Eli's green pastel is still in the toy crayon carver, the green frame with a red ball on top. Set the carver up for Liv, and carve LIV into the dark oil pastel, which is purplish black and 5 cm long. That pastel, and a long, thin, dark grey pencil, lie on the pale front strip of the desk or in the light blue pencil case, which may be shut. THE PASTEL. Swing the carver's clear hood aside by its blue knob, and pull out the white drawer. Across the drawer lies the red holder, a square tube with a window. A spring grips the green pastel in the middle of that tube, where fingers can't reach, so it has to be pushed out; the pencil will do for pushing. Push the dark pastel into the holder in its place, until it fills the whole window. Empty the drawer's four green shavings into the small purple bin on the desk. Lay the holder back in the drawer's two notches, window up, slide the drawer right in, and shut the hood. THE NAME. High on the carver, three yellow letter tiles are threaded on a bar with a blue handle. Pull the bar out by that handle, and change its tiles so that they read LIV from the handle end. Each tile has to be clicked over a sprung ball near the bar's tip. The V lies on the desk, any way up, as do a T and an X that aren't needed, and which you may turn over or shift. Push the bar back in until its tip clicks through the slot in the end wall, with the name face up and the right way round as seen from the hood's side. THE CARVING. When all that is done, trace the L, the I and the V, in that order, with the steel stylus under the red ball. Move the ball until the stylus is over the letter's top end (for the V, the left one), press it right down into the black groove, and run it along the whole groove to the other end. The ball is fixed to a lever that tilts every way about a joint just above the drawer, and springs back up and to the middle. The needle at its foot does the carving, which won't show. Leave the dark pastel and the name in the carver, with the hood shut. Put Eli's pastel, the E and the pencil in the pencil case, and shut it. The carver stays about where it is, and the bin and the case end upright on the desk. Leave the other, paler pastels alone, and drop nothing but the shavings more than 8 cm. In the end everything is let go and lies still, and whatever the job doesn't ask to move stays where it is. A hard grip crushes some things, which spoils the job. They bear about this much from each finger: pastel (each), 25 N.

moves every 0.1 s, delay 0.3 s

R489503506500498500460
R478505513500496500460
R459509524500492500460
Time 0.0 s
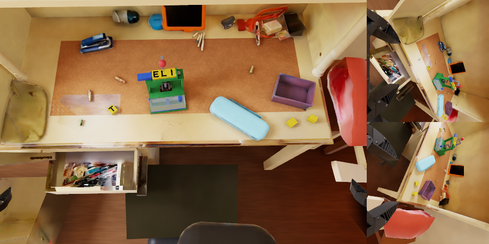C571 R621689283465559573590500543094e616692175 L380690279541558570587499450095e409694185

R447512531500490500460
R439513533501488501468
R438513534501487501478e516505536
R437514534500487500489e518503542
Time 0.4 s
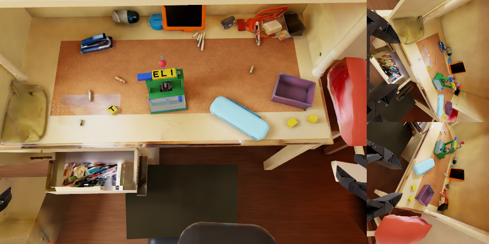C571 R611692289461559570587500548055e618693181 L380690279541558570587499450095e409694185

R440515534500488500500
R439514534500488501500
R438515534499488501500
R438515534500488500500
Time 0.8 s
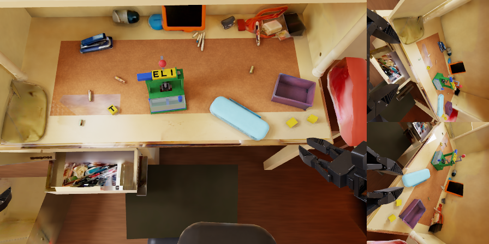C571 R586698303450559564578499562030e624696196 L380690279541558570587499450095e409694185

R438515534500488500500e502496555
R439514534500488500500e498494555
R441515534500488500500
R440515534500488500500
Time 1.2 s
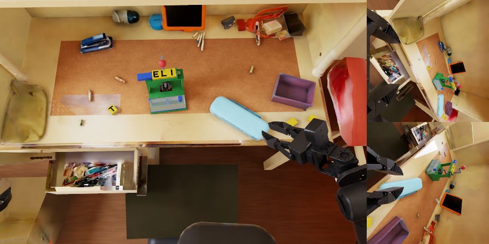C571 R562703317440558555568500574029e624698218 L380690279541558570587499450095e409694185

R440515534500489500500
R440514534500489500500
R439515534499488500500
R441515533500489500500
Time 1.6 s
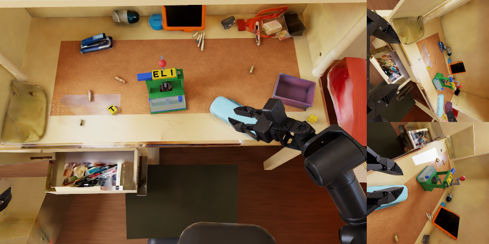C571 R538709330432558545555500583029e619697239 L380690279541558570587499450095e409694185

R444515533500490500500
R458513524499492500500
R472509518500494500500
R488504510
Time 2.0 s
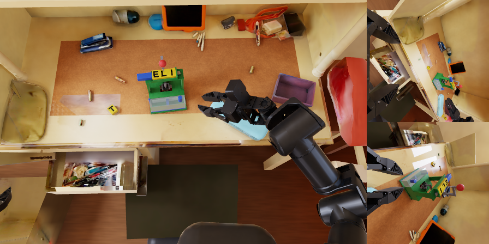C571 R514715343425557534541500591029e607695257 L380690279541558570587499450095e409694185

R496502503
hold
hold
hold
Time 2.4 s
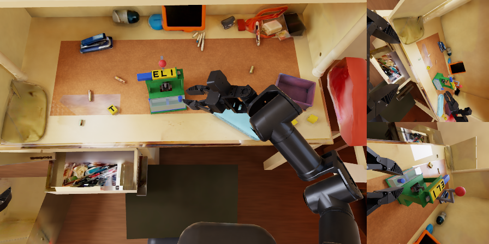C571 R504718349423557529535500594029e598692265 L380690279541558570587499450095e409694185

R494505501500501499500
R490510502
R487513502
R488514505
R488513505
R489511505
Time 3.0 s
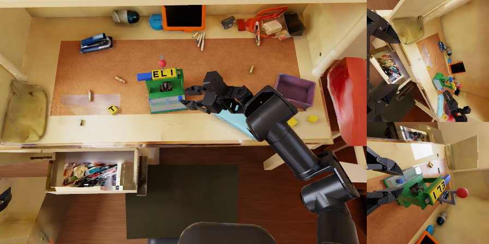C571 R500720350424557529535500594029e596693266 L380690279541558570587499450095e409694185

R492506494500503500500
R494502483500506500500
R490500471499510501500
R487499465500514501500
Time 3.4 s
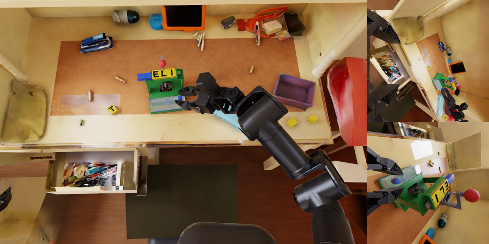C571 R497724351424558530536500593029e592695265 L380690279541558570587499450095e409694185

R479498461500515501500
R474498461499516502500
R468497466500516502500
R466499470500516501500e452518470
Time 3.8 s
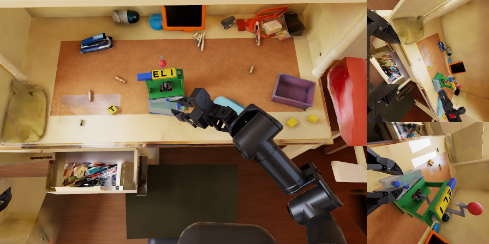C571 R493725341431558543552499585029e588703257 L380690279541558570587499450095e409694185

R462499476499516501500e464506487
R460500482499516501500
R461501492499516500500
R460503496499516499500
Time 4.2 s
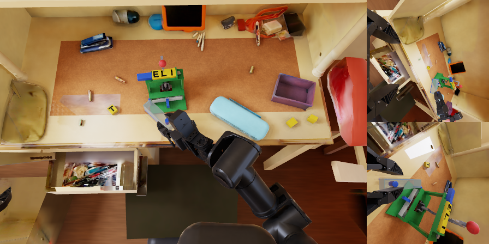C571 R480724328445557560573499568029e571711246 L380690279541558570587499450095e409694185

R468503500500513499500e495474543
R477504502501508498500
R491503503501504498500
R497502501
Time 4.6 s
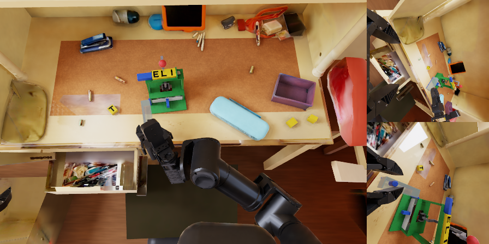C571 R466724326457557570586502552029e566707253 L380690279541558570587499450095e409694185

hold
hold
hold
hold
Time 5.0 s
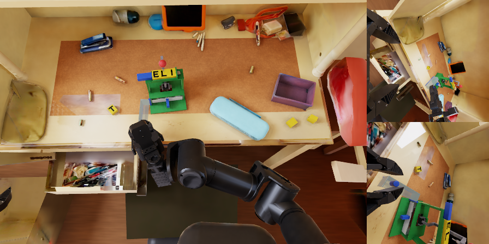C571 R462725326461557572588500547029e565702261 L380690279541558570587499450095e409694185

R503500501
R506500503
R509491496
R510482488e513494509
R511474487e513492510
R515471492502501500500
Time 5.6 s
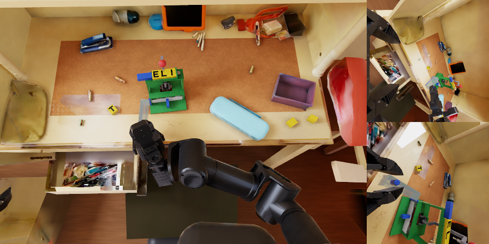C571 R464724326462558572588500547029e566702261 L380690279541558570587499450095e409694185

R522475506502506500500
R529483519503510501500
R536506530503513501500e519500500
R539525534503515501500e520504495
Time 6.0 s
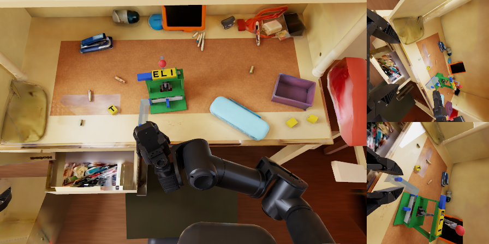C571 R470714323464557574590500544029e571700263 L380690279541558570587499450095e409694185

R533541535503515500500
R524546533503514500500
R515540524501511500500
R507528516500508500500
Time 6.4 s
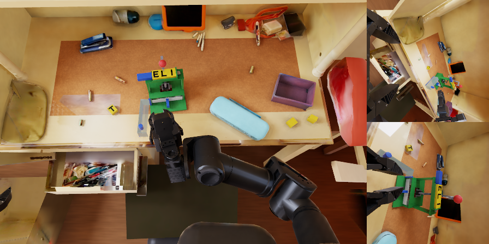C571 R482718335477552582596500527029e575701263 L380690279541558570587499450095e409694185

R501513507500504500500
R500506501
hold
hold
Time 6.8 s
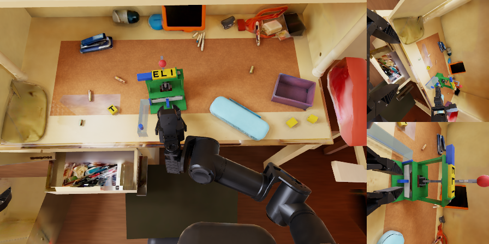C571 R488731345490550586599500512029e573703260 L380690279541558570587499450095e409694185

hold
R499506508
R498510516
R500511519
R499509519
R500505511501500500471e499494508
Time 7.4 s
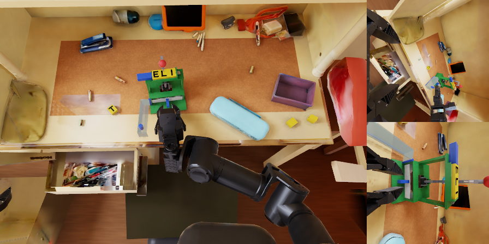C571 R487734347489551586599500513029e571703260 L380690279541558570587499450095e409694185

R501500504501500500471e503495506
R502500501500500499479
R500500501500500500491
R501500501500500500491
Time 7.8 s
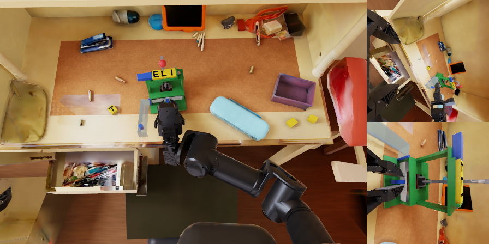C571 R487736352489550586599500512016e569701262 L380690279541558570587499450095e409694185

R501500501500500500491
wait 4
R501501496 L511501505500500500460
R502501492 L521503510500500500460
R502501483 L539506518500502501460
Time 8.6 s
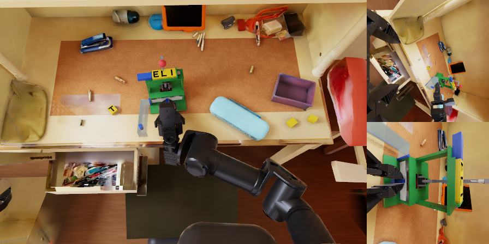C571 R487736352489550586599500512010e570701262 L380690279541558570587499450095e409694185

R502501476 L551507524500503501460e503500495
R503501471e513505493 L560508527500505501465e500499498
R503501469e514506492 L561512525498506502475
R503500466 L563510526498507502486
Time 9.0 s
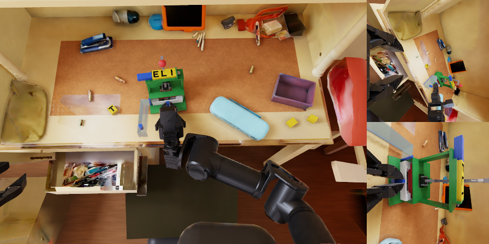C571 R488736347489550586599500512010e573703260 L394691286541558570586500449051e410696186

R504500463 L564507527499509502495
R503501464 L564506527499511502500
R502501466 L564506527498511502500
R501504477 L563506527498513503500
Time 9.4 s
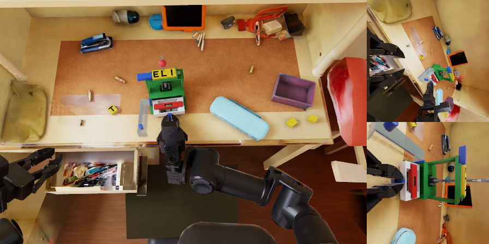C571 R490736334490550586599500512010e577705256 L417696297545561565582501442026e409696191

R500508488e501508486 L563507527499515504500
R501504497e499506489 L562509527498516504500
R500502498 L562510527497516504500
L560512528497518505500
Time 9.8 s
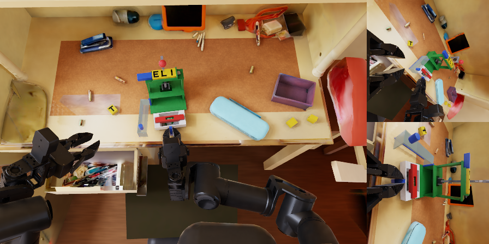C571 R490738325489550586599500513010e580708252 L439698307552564556573502431026e405696205

L559514528497520505500
L551526529497522506500
L544536530496523507500
L530548526495521507500
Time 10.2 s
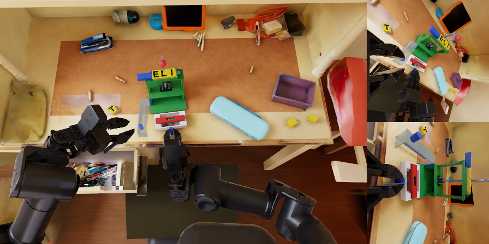C571 R491738325489550586599500512010e580709250 L463703318560570540554503416026e402691226

L521551524496520506500
L510543517497514505500
L505530512498509503500
L502514507499505501500
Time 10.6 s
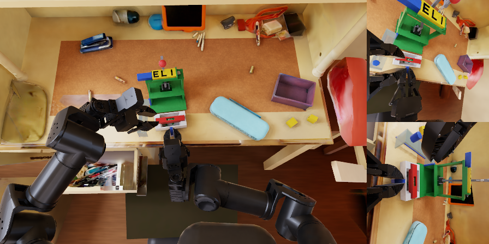C571 R491738325489550586599500512010e580709250 L479718329563576517524502403026e405686245

L501505503
hold
hold
hold
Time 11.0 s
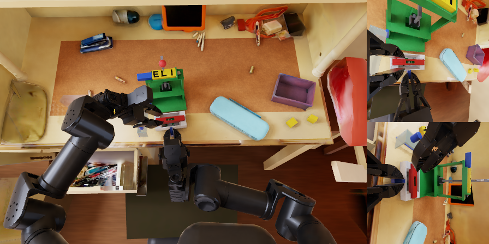C571 R491738324489550586599500512010e580709250 L481729333561579508513500401026e410686251

hold
L503502501
L507505503
L509508503
L509510502
L507510501
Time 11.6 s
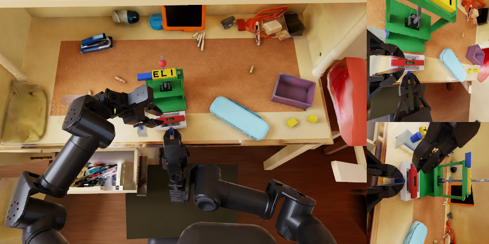C571 R491738324489550586599500512010e580709250 L482729334561579507512500401026e411687252

L507511500
L504507500500499501474
L502503499500500501474
L500501500500500500482
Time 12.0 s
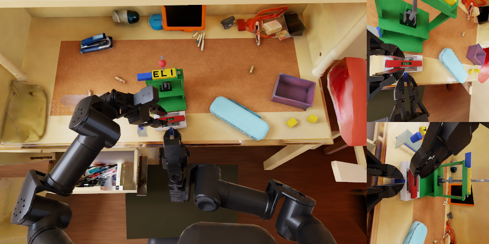C571 R491738324489550586599500512010e580709250 L486733335561579508512500401026e413688253

L500501500500500500482
L500501500500500500482
hold
hold
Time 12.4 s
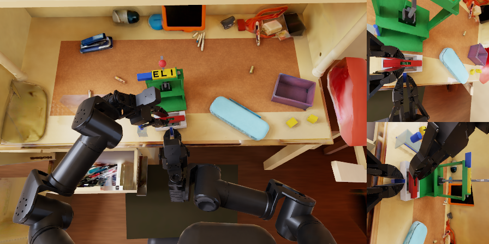C571 R491738324489550586599500512010e580709250 L486734334561579508512500401019e414689253

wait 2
L500492500
L500483500
L498464499500501500490
L495451498501503500490
R507490499 L495454500502503500490
R515479498 L496464500501502500490
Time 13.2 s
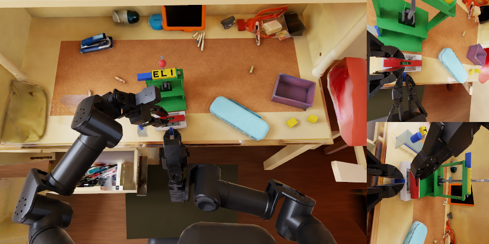C571 R491738324489550586599500512010e580709250 L486728334560579506512499401019e413687254

R535469501 L499480499
R549465502e540497490 L500491501
R561472507e548495481 L500498499
R566481509
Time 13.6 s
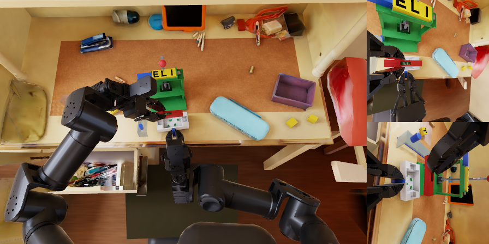C571 R495734323489551585599500513010e585708250 L485715333560579506509500400019e412683256

R571488516
R570489519501503500491
R569489526501507500491e534486481
R566488532502510500491e522491484
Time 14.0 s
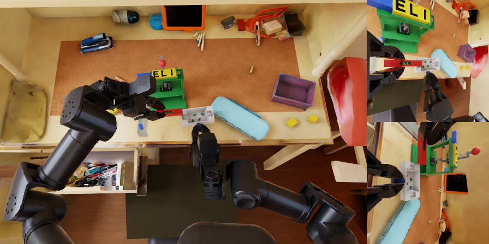C571 R518726325488551585599500514010e603705245 L484714334560579506509500400019e411682257

R566489535501512500491
R567489537501513499491
R567488537501512499491
R567487536502511500491
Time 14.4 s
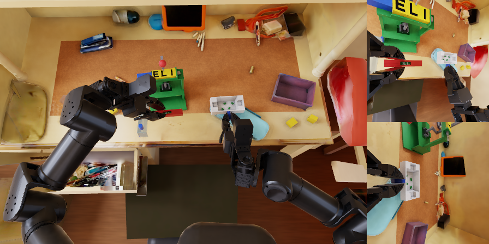C571 R544723335496551586600500505010e618698239 L485714333561579506509500400019e411682257

R568489531502511500491e511492493
R568493525501510499491e510494490
R553497516500507500491
R540497511501505499491
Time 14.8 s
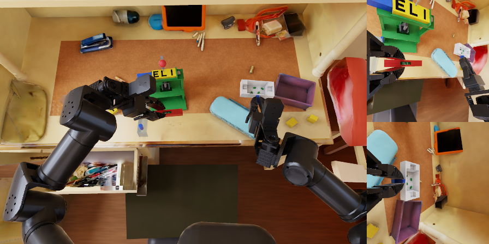C571 R569719349509550586599500490010e625692239 L484714333561579506509500400019e411682257

R520498505
R509498502
R503497502
R503496502
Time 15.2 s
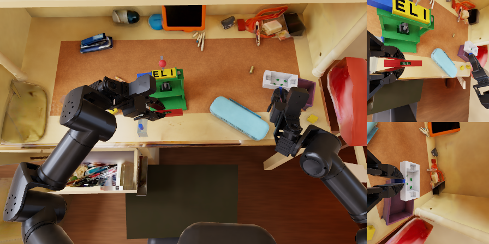C571 R587719355516550585598500482010e628690236 L484714333561579506509500400019e411682257

R503496502
R503496502
R503497502
R502498501
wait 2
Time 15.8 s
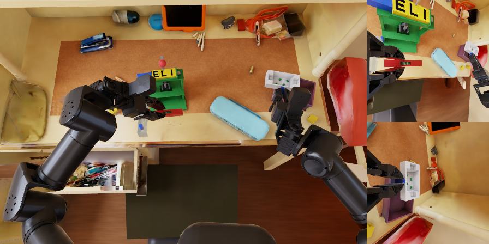C571 R588719355516550585598500481010e628690236 L484714333561579506509500400019e411682257

hold
R499498502502503507491
R498497503505507513491
R496497504508513523491
R495496505510516530491
R497494506512518534491
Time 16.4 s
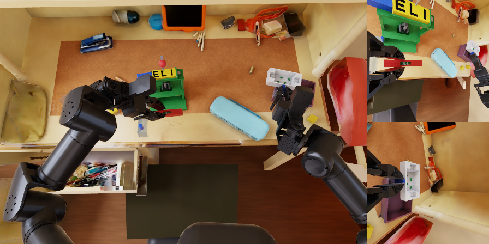C571 R588717356516548586597506478010e627691235 L484714333561579506509500400019e411682257

R499493506513518536491e454538484
R501493504513517536491e450536484
R505493503513516537491
R508493502513515537491
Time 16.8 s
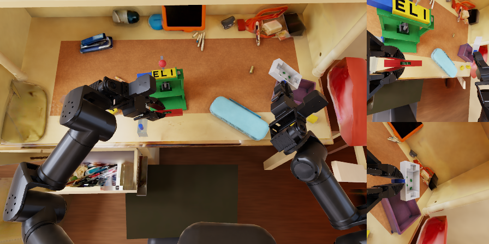C571 R587713359517541589578550462010e616702231 L484714333561579506509500400019e411682257

R509494500513514537491
R511494499513513537491
R512494498513513538491
R515493496514512538491
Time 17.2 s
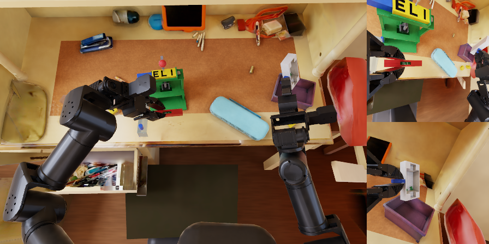C571 R589709361518533593531588463010e597713226 L484714333561579506509500400019e411682257

R515494495514511538491e479504494
R518497494512511538491e485502495
R516497494512509537491
R516498495510509537491
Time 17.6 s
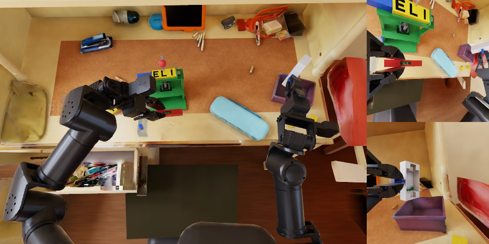C571 R595707360518524595466592483010e581718223 L484714333561579506509500400019e411682257

R518501494508509536491e500500500
R512498497507506526491e506500500
R509498497505504517491
R504499498502502509491
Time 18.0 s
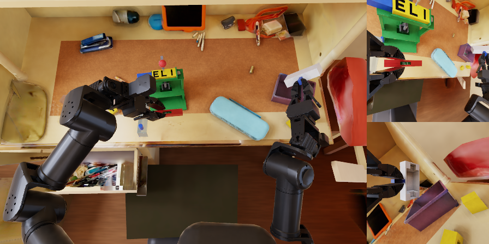C571 R601707358518522596426567499010e576718222 L484714333561579506509500400019e411682257

R501499499501501503491e503500500
R498497501e505500500
R497498500
R497499500
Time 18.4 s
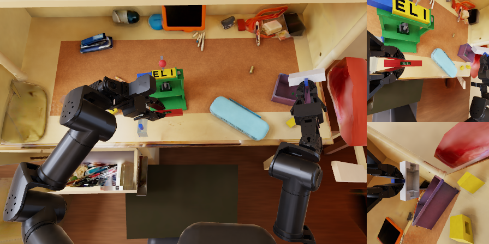C571 R605707358519521596413549507010e576718222 L484714333561579506509500400019e411682257

R497499500
R498499501
R498499500
hold
hold
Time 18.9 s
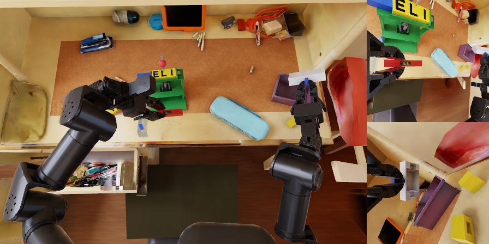C571 R605707358519521596413549507010e577718222 L484714333561579506509500400019e411682257

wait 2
R496500501498498492491
R493499502496496484491
R486499504493493470491e551492499
R481500504491491459491e563486504
R477504505486487452491
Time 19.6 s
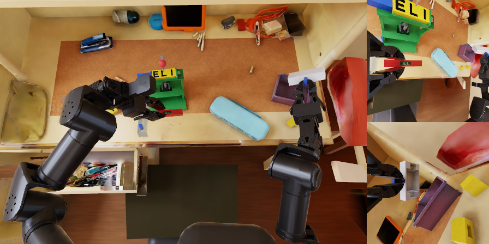C571 R603706358519520596417555505010e581717222 L484714333561579506509500400019e411682257

R474508507482486451491
R479508506482485451491
R481510504482484451491e538472521
R483511501483483451491e532473516
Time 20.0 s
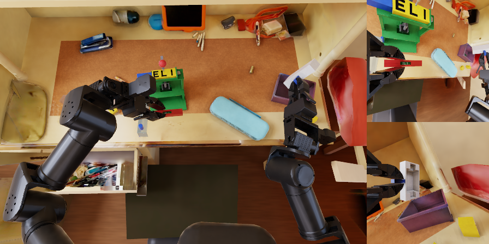C571 R596706359518524595463592484010e602712225 L484714333561579506509500400019e411682257

R484512499483482452491
R478510493484481453491
R472508487485479455491
R457510476489477462491
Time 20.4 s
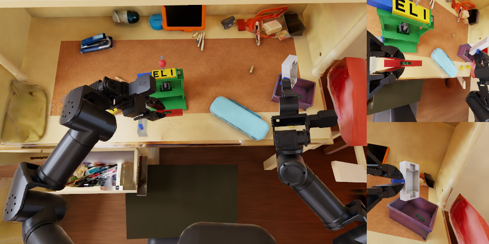C571 R586712359516537592545580460010e620699234 L484714333561579506509500400019e411682257

R451509468492476468491e508490501
R444512462492475471491e502497501
R446510462493476473491
R444508467496480480491
